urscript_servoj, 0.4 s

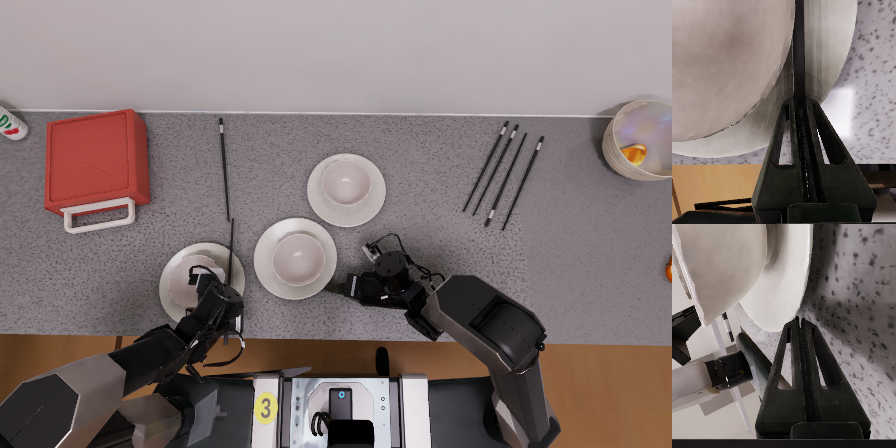R joints 42 125 -33 -58 31 67, 249 18 21, 12 85 -51, -12 -50 -86, 0. L joints -35 88 -24 3 14 -31, 201 237 38, 35 -1 -94, -1 -100 1, 6. Camera 151 11 843, 28 0 -96, 1 -100 1
servoj([0.7294, 2.1874, -0.5843, -1.0168, 0.5427, 1.1689]) # right
rq_move(255) # right
servoj([-0.6080, 1.5406, -0.4109, 0.0566, 0.2460, -0.5446]) # left
rq_move(240) # left

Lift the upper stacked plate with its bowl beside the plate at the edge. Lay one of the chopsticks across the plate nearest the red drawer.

servoj([0.7372, 2.2158, -0.6688, -0.9536, 0.5342, 1.1761]) # right
servoj([-0.6074, 1.5485, -0.4056, 0.0594, 0.2469, -0.5462]) # left
rq_move(255) # left
